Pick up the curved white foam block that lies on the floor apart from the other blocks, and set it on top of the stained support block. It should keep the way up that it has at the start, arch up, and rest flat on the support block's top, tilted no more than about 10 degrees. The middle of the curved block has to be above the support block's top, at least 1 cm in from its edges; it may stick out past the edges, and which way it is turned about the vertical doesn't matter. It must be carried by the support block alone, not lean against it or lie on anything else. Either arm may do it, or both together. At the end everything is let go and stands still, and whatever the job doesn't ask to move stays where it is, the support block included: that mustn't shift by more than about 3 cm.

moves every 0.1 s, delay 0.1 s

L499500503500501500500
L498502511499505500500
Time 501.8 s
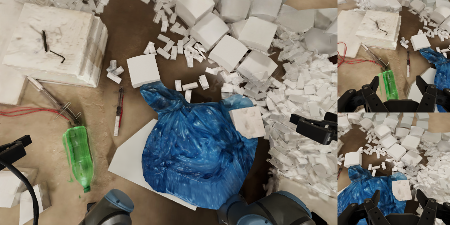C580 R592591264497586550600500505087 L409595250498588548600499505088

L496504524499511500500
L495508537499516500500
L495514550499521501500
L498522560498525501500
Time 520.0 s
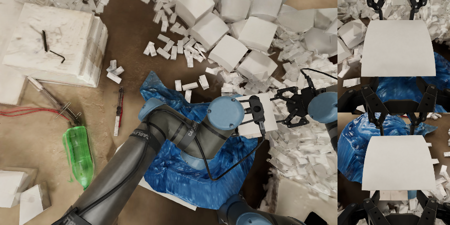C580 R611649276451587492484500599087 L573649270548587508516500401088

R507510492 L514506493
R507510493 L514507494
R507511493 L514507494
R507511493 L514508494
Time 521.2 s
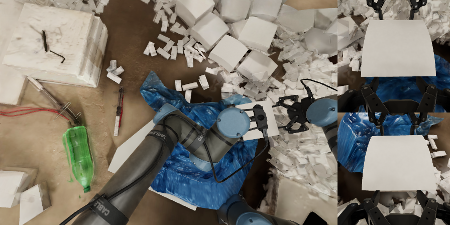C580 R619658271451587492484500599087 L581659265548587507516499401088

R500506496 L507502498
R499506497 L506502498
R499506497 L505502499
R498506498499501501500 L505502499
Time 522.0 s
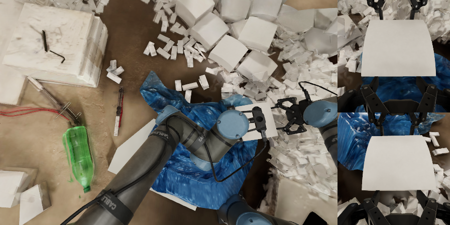C580 R620662270451587493485500599087 L582663265548587507516499401088

R498504498 L505500498
R498503498 L505500499
R497503498 L505500499
R497503498 L504500498
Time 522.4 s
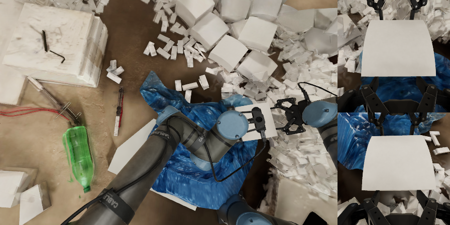C580 R621663270451587493485500599087 L583664264548587507516499401088

R497503498 L504499498
R497503498 L505499498
R498503498 L505499499
R498503498 L505500499
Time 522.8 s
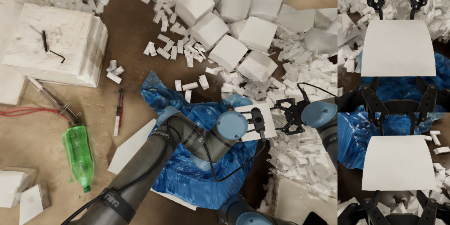C580 R621664270451587492485500599087 L583665264548587507516499401088

R498503498 L505499499
R497503498 L504499499
R497503498 L504499498
R497503498 L504499498
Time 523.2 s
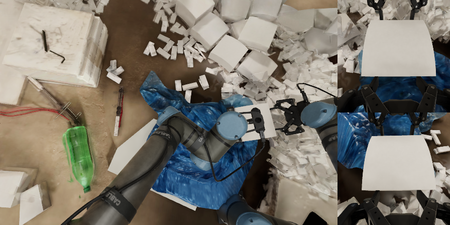C580 R621665270451587493485500599088 L583666264549587507516500401088

R497502498 L504499498
R497502498 L504499498
R497501498 L504499498
R497501498 L504499498
R497501498 L504499498
R497501498 L504499498
R497501498 L504499498
R501501499 L500499498
R504501499 L496499497
R511494500 L489492496
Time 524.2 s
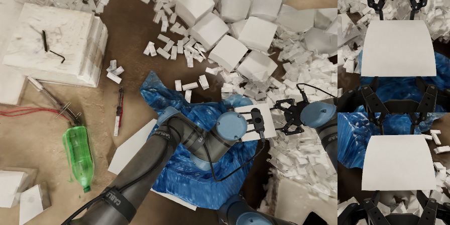C580 R621666269451587492485500599087 L583666264549587507516500401088

R516486502 L485482498
R518471503 L483467498
R518461503 L483458497
R516450502 L485447497
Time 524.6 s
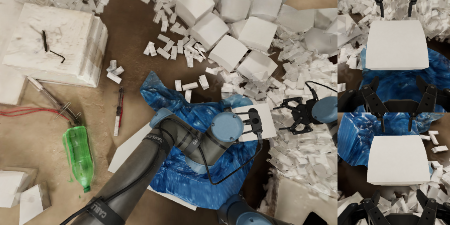C580 R627659270450586492485501599087 L578660263549587507516499401088

R514446502 L487444498
R508464501 L494461500
R504484500 L498482500
L501497500
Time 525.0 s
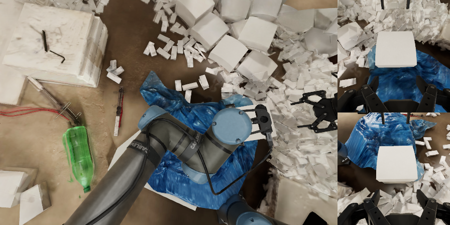C580 R631644271450586492485501599087 L573644262549587507516499401088

L501497500
L501497500
L501497500
L501497500
L501498500
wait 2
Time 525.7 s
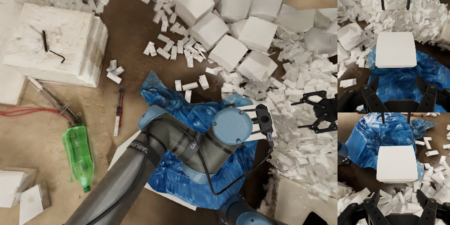C580 R631644271450586492485501599087 L573644262549587507515500401088

hold
hold
hold
hold
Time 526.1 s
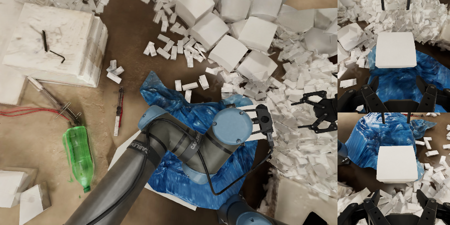C580 R631644271450586492485500599087 L574644262549587507515500401088

hold
hold
hold
hold
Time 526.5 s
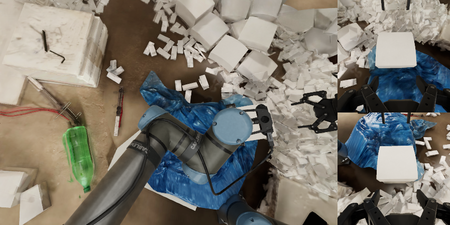C580 R631644271450586492485500599087 L574644262549587507515500401088

hold
hold
hold
hold
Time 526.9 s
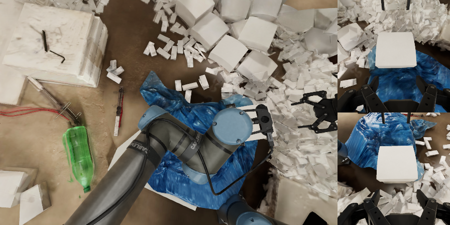C580 R631644271450586492485500599087 L574644262549587507515500401088

done
